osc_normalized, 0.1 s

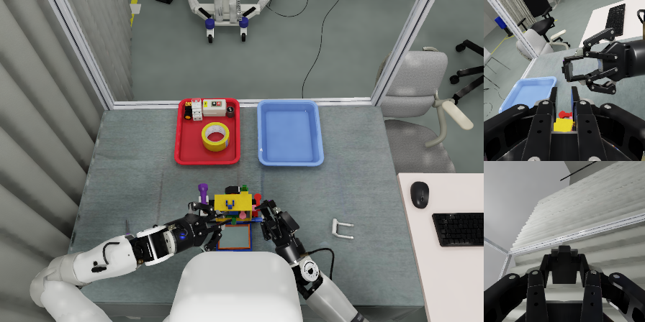R 396 -95 311, 81 46 36, 9 51 -86, 40. L 337 19 376, 48 -79 -38, -85 -31 -43, 18. Camera -14 -23 1292, 49 0 -87, 1 -100 0

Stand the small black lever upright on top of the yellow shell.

[0.021, -0.055, -0.038, 0.017, 0.056, -0.009, 1.00, 0.058, -0.088, -0.051, 0.004, 0.077, -0.025, 0.48]
